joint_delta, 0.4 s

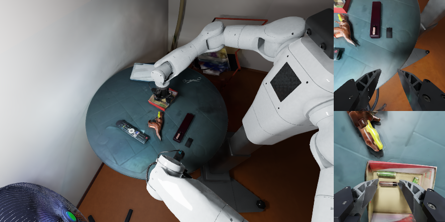R joints -25 -46 2 -76 17 53 54, 453 -242 14, 0 1 -100, 89 -45 0, 53. L joints 8 -33 13 -94 -17 4 -66, 367 176 85, -16 -34 -93, -90 44 0, 41. Camera 398 336 753, 3 -57 -82, -100 -5 0

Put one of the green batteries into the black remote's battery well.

R533495491478496533526501 L500500500500500500500499
